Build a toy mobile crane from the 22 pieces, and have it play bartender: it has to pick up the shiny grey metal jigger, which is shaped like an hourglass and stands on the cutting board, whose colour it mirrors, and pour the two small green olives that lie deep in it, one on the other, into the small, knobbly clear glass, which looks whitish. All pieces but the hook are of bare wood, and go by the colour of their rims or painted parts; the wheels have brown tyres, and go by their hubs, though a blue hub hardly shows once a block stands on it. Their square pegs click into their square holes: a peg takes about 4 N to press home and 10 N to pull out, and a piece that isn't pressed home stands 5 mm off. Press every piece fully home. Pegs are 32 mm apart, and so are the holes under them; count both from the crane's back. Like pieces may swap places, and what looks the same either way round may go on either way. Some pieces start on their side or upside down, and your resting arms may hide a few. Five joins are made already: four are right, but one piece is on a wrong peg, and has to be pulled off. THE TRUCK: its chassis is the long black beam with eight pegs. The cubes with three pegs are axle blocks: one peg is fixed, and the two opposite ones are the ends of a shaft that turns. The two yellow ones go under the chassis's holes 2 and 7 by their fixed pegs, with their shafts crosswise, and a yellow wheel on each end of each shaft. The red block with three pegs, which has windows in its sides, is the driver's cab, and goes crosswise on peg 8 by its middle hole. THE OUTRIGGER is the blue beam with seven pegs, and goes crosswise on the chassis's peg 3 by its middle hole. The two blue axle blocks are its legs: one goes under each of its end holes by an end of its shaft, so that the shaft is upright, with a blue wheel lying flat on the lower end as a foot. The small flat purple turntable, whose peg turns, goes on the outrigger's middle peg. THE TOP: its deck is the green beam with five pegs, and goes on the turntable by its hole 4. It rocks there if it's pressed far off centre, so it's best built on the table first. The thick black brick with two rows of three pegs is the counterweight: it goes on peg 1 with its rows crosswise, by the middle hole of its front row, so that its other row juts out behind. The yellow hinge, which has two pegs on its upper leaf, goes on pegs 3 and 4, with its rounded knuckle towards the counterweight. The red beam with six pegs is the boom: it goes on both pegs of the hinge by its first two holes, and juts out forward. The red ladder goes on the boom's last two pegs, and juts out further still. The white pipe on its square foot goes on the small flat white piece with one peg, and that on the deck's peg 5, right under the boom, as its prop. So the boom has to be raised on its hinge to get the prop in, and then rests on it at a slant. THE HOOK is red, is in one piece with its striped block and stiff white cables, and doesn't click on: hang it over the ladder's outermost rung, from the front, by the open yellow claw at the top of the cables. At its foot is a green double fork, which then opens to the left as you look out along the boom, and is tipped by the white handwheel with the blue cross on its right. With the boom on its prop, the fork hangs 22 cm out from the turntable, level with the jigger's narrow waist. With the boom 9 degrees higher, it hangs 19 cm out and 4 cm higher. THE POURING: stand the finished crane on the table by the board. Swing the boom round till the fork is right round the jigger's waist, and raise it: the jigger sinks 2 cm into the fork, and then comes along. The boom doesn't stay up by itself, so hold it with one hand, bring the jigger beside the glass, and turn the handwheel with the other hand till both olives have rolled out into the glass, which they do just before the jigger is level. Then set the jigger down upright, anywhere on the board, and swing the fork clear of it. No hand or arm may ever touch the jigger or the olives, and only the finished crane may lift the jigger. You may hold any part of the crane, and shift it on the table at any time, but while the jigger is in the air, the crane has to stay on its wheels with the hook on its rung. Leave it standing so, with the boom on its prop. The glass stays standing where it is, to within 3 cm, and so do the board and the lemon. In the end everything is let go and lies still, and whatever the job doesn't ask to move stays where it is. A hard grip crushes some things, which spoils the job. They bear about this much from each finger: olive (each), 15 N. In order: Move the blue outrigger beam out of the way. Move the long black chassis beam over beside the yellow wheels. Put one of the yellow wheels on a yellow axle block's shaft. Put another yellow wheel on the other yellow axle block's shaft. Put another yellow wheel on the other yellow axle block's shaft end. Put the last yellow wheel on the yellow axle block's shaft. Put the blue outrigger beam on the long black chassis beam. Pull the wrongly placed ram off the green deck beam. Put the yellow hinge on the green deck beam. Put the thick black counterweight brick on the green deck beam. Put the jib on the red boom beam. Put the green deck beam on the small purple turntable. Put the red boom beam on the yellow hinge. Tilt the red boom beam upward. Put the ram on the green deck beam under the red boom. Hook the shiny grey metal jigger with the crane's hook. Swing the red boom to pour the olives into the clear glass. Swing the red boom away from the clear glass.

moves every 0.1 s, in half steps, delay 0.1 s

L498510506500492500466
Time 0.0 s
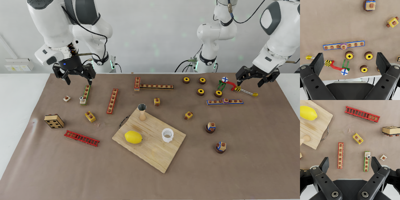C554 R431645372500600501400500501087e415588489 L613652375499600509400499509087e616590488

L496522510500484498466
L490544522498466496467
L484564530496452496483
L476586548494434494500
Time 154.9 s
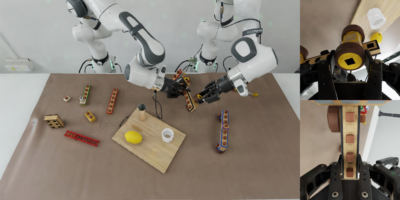C554 R556685394586551506549415518032e433599469 L564677376431573495477472407052e615589492

L498500494
L496500496
L496502498
hold
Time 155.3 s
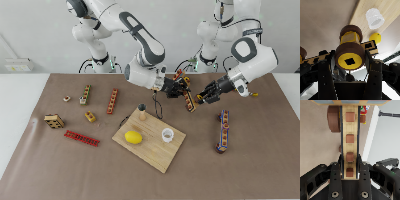C554 R556685394586551506549415518032e433599469 L564677375432573495477471407052e615589492

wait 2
L500502500
L500504500
L498504500
L498506500
L498506500
L498504500
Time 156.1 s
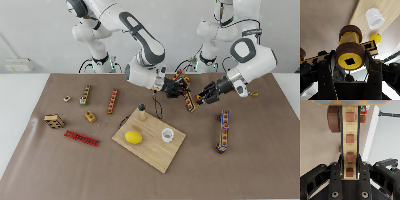C554 R556685394586551506549415518032e433599469 L563677374432573495477471407052e615589492

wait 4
R506492500 L500506502
R510484502500498498490 L498512504502502498490
R512478502 L494518504
R516474504500498496490 L492524506
R520468504 L490530506
R522462506500498494490 L488536506
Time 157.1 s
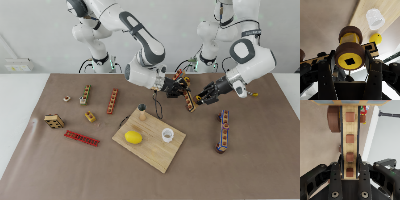C554 R556685394586551506549415518032e433599469 L562678374432573495477472407052e615589491

R522464504500498494490 L490532506
R522464504500498494490 L492528508
R522464504500498494490 L492528508
R522464504500498494490 L492528508
R516474504 L494522506
R512480502500498496490 L496516506
R508486500 L496512504
R508488500 L498512504
R504492500500498498490 L498508502500502498490
R502498498 L500504502
R498504498500500500490 L500502502498502500490
R496508498 L502498500
R494510498
R494510498
R494510498
R494510498
R494510498
R496510498
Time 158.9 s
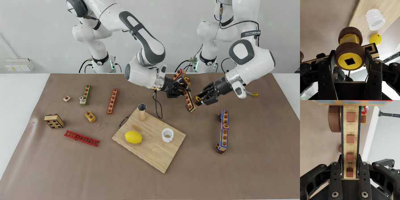C554 R556685394586551506549415519032e433599469 L562679374432573495477472407052e614589491

R496508498
R496508498
R496508498
R496508498
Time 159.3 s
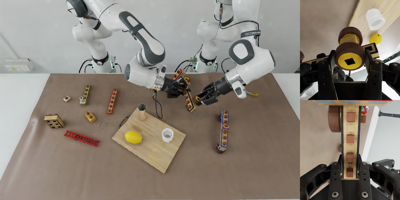C554 R556685394586551506549415519032e433599469 L562679374432573495476471407052e614589491

R496508498
R496508498
R496508498
R496508498
R496506498 L502496500
R496506498 L502496500
R498506498 L504496500
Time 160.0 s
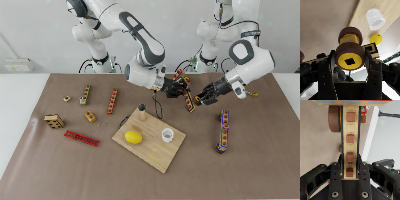C554 R556685394586551506549415519032e433599469 L562679374432573495476471407052e614589490

R498506498 L504496500
R498506498 L504496500500498500518
R498506498 L504496500500498500518
R498506498 L504496500500498500518
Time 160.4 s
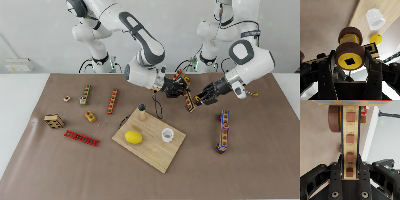C554 R556685394586551506549415518032e433599469 L562679374432573495476471407057e614589490

L502496500500498500513
R512488500 L496502506
R518478502 L494504510
R518476502 L494504510
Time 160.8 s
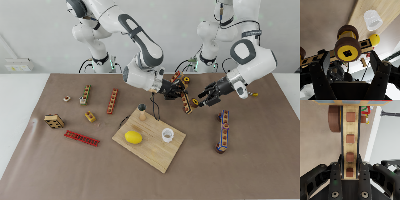C554 R554688393585552506550415517032e433600469 L563678373432573494477471407070e614589490

R516480502 L494504510
R510486500 L494504510
R504494500 L494504510
L498502508
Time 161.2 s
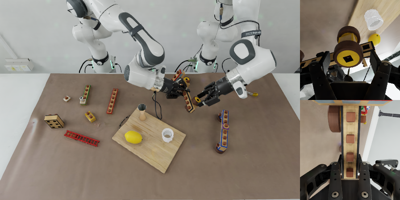C554 R556685394586551506549415518032e433600469 L562678374432573494477471407070e614589491

L510488506
L522476504
L540454516496508496500
L554436530490516490500
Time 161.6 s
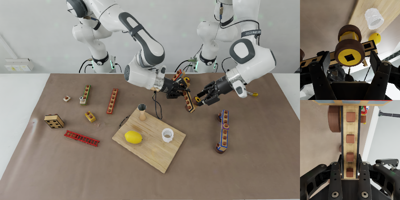C554 R556685394586551506549415518032e433600469 L563676374431572494477470407070e615589493

L548436556478534478500
L533442574468548470500
L517460590462562466500
L505478600460568462500
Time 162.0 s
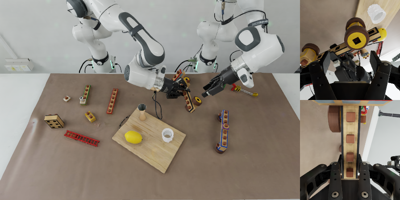C554 R556685394586551506549415518032e433600469 L568667383440580497455463418070e618588502

L501494604462574462500
L499502604464576462500
L503504602466580462500
L505504600470580462500
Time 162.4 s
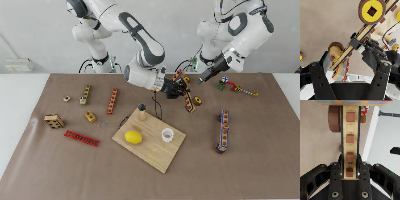C554 R556685393586551506549415518032e433600469 L567666398456590501423462449070e621587514

L507504600474582464500
L507502598476584464500
L507502596482586466500
L507500596484586466500
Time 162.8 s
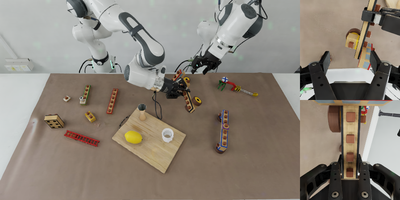C554 R556686394586551506549415518032e433600469 L566666414473596504404474490070e624589523

L507500594488586466500
L509500592492586468500
L509508592496588468500
L509518590500588468500
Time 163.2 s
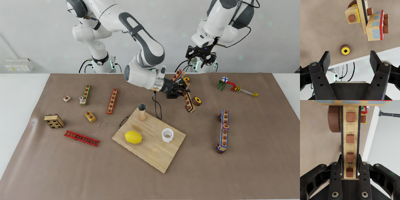C554 R556686394586551506549415518032e433600469 L565667429492599509406489533070e627590528

L509556588504586470500
L509592584506584470500
L511630570506570476500
L512654554506558480500
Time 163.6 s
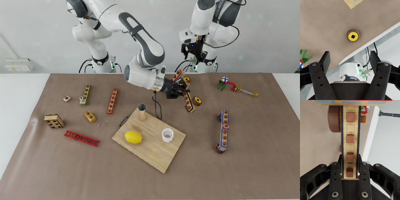C554 R556686394586551506549415518032e433600469 L564678443509599512427499568070e628591529

L510660536506548484500e472488466
L510660524506540486500
L506644514506534486500
L504630506506530488500
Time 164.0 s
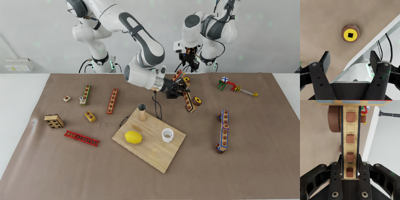C554 R556686394586551506549415518032e433600469 L566702451517598512441500581070e626590527

L502608502506524490500
L500592498504520492500
L500568494502516494500
L502552492502512494500
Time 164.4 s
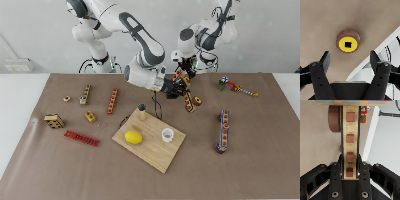C554 R556686394586551506549415518032e433600469 L567717453520597513447500585070e621588520

L500530490500510496500
L498516488500510496500
L496508486500508498500
L496506486500508498500
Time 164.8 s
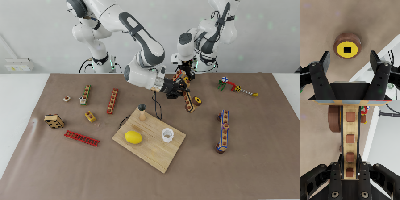C554 R556686394586551506549415518032e433600469 L568720454521597514447499585070e620588518

L496506486500508498500
L496506486500508498500
L496506488500506498500
L494506490
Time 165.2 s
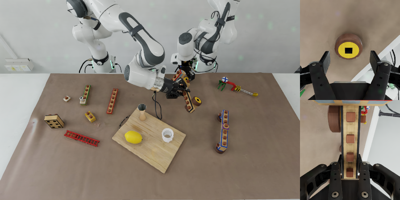C554 R556686394586551506549415518032e433600469 L568720453522597512450500586070e619588517

L494502492
L494500494
L496498496
L498496498
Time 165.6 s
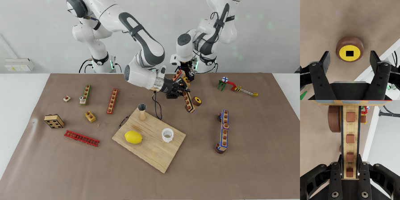C554 R556686394586551506549415518032e433600469 L567721452522597512451500587070e618587516

hold
L504496500
L504498502
L504498502
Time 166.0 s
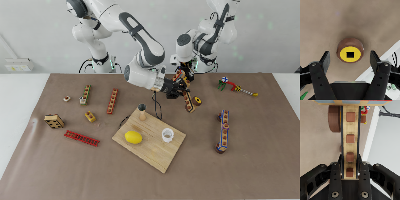C554 R556686394586551506549415518032e433600469 L567721452522597513450500587070e618587515

L502498504
L502498504
L502498504
L502498502
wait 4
L504506502
L506514502
L508520504
L508522504
L508526502
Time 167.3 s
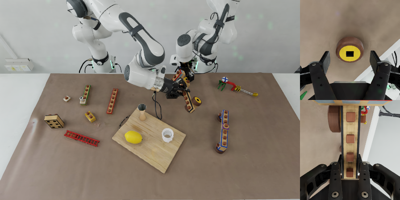C554 R556686394586551506549415518032e433600469 L567722453523596513450500587070e618587515

L506530500
L504534500
L504534500
L502528498
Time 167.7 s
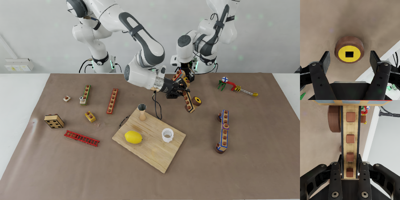C554 R556686394586551506549415518032e433600469 L568724453523597513451500587070e617587515

L502524496
L500518496
L500516496
L500516496
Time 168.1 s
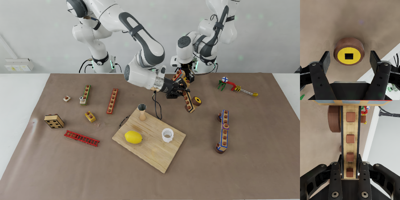C554 R556686394586551506549415518032e433600469 L568725454523596513451500587070e617587514

L500516496
L502514496498498500460
L502510498500498498460
L502506498500498498460
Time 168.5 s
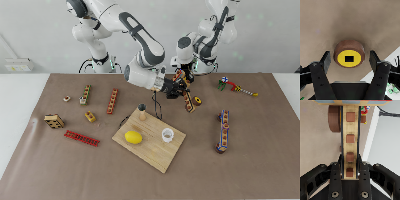C554 R556686394586551506549415518032e433600469 L568726453522597513451500587053e616587513

L502502496500498500460
L502502496500498500460
L502502496500498500460
hold
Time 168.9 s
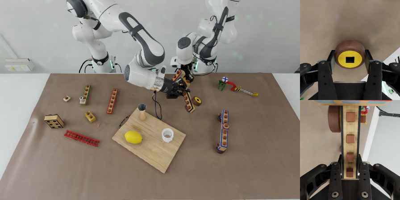C554 R556686394586551506549415518032e433600469 L568726453522597513451500587052e616587513

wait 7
L500488500
L500472500
L500442498500502500490
L500410496500502502490
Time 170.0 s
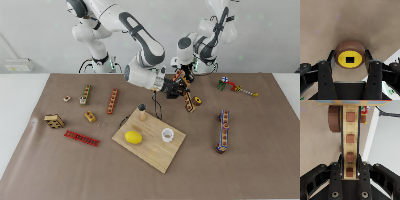C554 R556686394586551506549415518032e433600469 L569726453522597513450500587052e617587514

L498366488498506506490
L498332484496510512490
L500308482494516516490
L502298486492518518490
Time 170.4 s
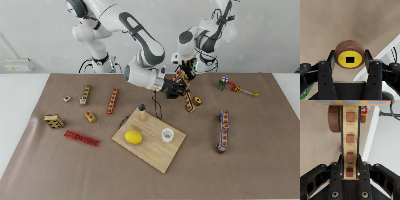C554 R556686394586551506549415518032e433600469 L568709448521597512451500587052e622588520

L500300482492522522490
L498304478492524524490
L496332452486536532490
L493358428482544540490
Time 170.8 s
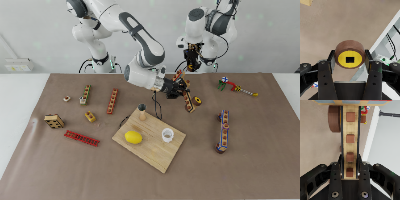C554 R556686394586551506549415518032e433600469 L567682440511599504459501591052e631591529

L493412414476552542490
L489454406472554544490
L483492418470552540490
L479516432472548536490
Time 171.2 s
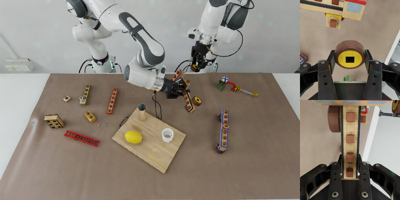C554 R556686394586551506549415518032e433600469 L568673421490599490480508598052e635592530

L468532460478538526490
L460540480486528518490
L456532498494520512490
L456524506498514508490
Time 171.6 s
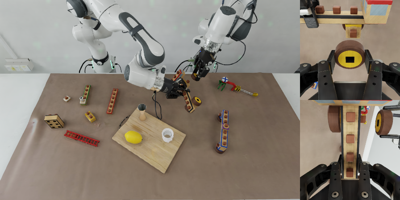C554 R556686394586551506549415518032e433600469 L566680414479596482491517598052e638592526

L464508510500512508490
L472496512500510508490
L476488514500510508490
L478484516500510508490
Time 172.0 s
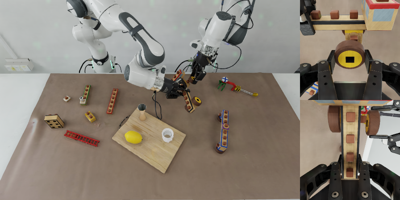C554 R556686394586551506549415518032e433600469 L564683413479596481493517598052e636591524

L478482516500508508490
L478482516500508508490
L482484516502508508490
L488484512500506506490
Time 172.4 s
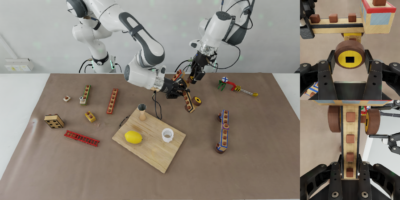C554 R556686394586551506549415518032e433600469 L562683414478596482495517598052e637591524

L496484508
L500486506
L502490506
L502496506
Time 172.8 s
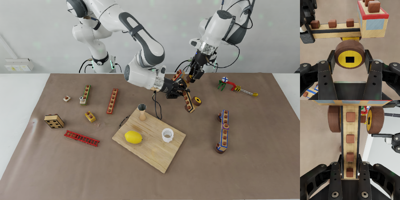C554 R556686394586551506549415518032e433600469 L561681414475595482496518598052e638591524

L504502508
L502506506
L502506504
L502504502
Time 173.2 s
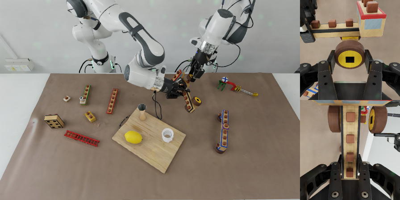C554 R556686394586551506549415518032e433600469 L562681414475595482496517598052e638592525

L500504502
hold
hold
hold
hold
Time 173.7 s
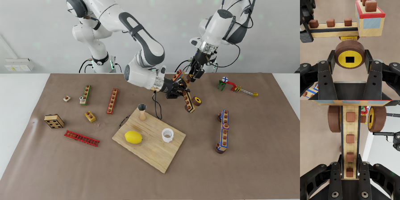C554 R556686394586551506549415518032e433600469 L562682415475595483497517599052e638592525

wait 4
L498502498
L498504498
L496504496
L496506496
L494506496
L494508494
L494508494
L494508492
L494508492
L494508492
L494508490
L494506490
L494506492
L496508492
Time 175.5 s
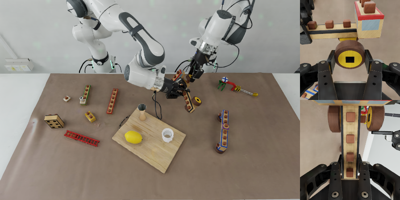C554 R556686394586551506549415518032e433600469 L561682415475595482497518598052e638592524

L496508494
L496506494
L498504496
hold
